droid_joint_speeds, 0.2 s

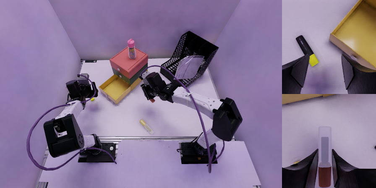R joints 46 92 70 -21 5 6, 305 0 156, 56 46 -69, 62 -78 -2, 25. L joints 19 77 37 7 20 8, 361 373 117, 86 -6 -51, -3 -100 5, 63. Camera -127 20 854, 52 2 -85, 0 -100 -2

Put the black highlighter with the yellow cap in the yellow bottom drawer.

[0.34, 0.77, 1.08, -0.18, 0.01, -0.07, 1.00, -0.12, 0.40, 0.58, -0.60, -0.87, -0.56, 0.24]
